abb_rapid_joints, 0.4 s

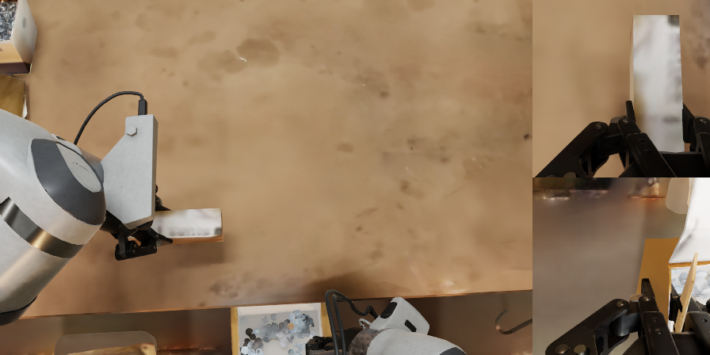R joints -40 -67 137 -158 157 133 -39, 209 -72 -105, 26 31 -91, 1 95 33, 14. L joints 3 3 -17 -152 -52 149 -55, 389 154 79, -4 -43 -90, -100 9 1, 41. Camera 120 37 851, 39 -6 -92, -14 -99 0
T_ROB_R: MoveAbsJ [-39.6,-66.6,136.5,-157.8,157.4,133.1,-38.7], vmax, fine, tool0;
T_ROB_R: g_MoveTo 14.2;
T_ROB_L: MoveAbsJ [3.1,3.2,-17.5,-151.7,-51.5,149.2,-54.7], vmax, fine, tool0;
T_ROB_L: g_MoveTo 41.1;

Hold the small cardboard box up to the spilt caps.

T_ROB_R: g_MoveTo 13.6;
T_ROB_L: MoveAbsJ [7.2,6.3,-12.8,-147.2,-45.2,145.6,-52.6], vmax, fine, tool0;
T_ROB_L: g_MoveTo 1.3;
